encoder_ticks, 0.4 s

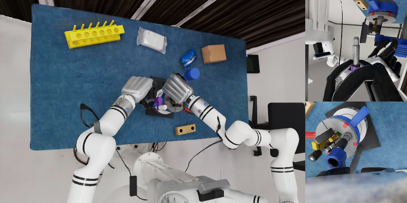R joints 86 -98 62 -84 36 59 190, 457 70 217, 10 -34 -93, 53 81 -24, 18, tips -10 99 115, -28 114 144, -26 72 85, -38 80 64, -56 81 57. L joints -17 -74 -81 -87 -123 41 182, 397 184 273, -41 -89 -22, 91 -38 -14, 12, tips 20 98 105, 47 116 134, 41 79 83, 54 82 67, 68 86 54. Camera 345 507 967, 6 -42 -91, -1 -91 42
3021,928,2758,1090,2459,2720,4211,18,-10,99,115,-28,114,144,-26,72,85,-38,80,64,-56,81,57,1859,1211,1125,1055,648,2519,4117,12,20,98,105,47,116,134,41,79,83,54,82,67,68,86,54

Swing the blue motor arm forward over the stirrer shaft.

2989,922,2770,1032,2440,2756,4216,24,-10,99,114,-28,114,143,-26,72,85,-38,80,64,-56,81,57,1764,1046,1024,1364,508,2761,4355,0,21,98,106,47,116,134,41,79,83,54,82,67,68,86,54
